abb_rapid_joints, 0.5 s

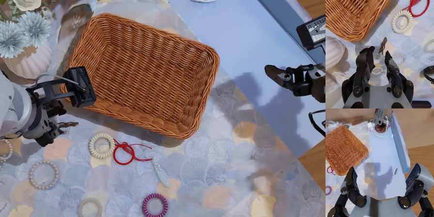R joints -88 -80 92 -127 -78 -3 63, 463 -240 209, 82 12 -55, 14 -99 0, 121. L joints 1 -60 21 -60 33 -46 -30, 513 204 71, 6 -21 -97, -100 -7 -5, 24. Camera 234 76 916, 28 -9 -96, -31 -95 0
T_ROB_R: MoveAbsJ [-88.2,-80.0,92.3,-127.0,-77.6,-2.8,63.4], vmax, fine, tool0;
T_ROB_R: g_MoveTo 120.6;
T_ROB_L: MoveAbsJ [1.4,-60.0,21.3,-59.6,32.6,-46.0,-29.9], vmax, fine, tool0;
T_ROB_L: g_MoveTo 23.8;

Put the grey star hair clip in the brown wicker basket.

T_ROB_L: MoveAbsJ [0.2,-63.5,17.8,-63.9,25.3,-29.2,-38.2], vmax, fine, tool0;
T_ROB_L: g_MoveTo 2.2;
